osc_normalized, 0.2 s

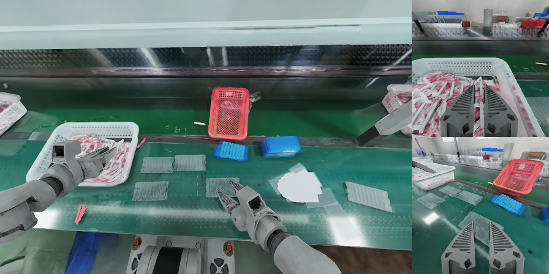R 486 -203 20, 63 43 -65, 56 -83 0, 45. L 606 249 58, 76 1 -65, 2 -100 0, 27. Camera 332 -165 611, 53 6 -85, 5 -100 -4

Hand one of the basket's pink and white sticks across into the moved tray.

[-0.056, -0.178, 0.003, -0.009, -0.003, -0.017, 0.25, 0.000, 0.000, 0.000, 0.000, 0.000, 0.000, 0.56]
